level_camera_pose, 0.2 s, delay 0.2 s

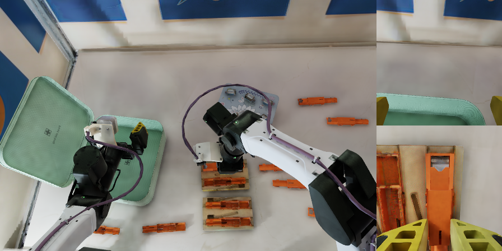R 27 819 287, -19 98 -1, -3 1 100, 18. L -244 690 364, 17 22 96, 98 -11 -15, 93. Camera 856, -8 89 46, 100 10 0
R507705322481598499497501600018 L439672341517522596598489485093

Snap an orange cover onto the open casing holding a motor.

R507704322481598499498501600031
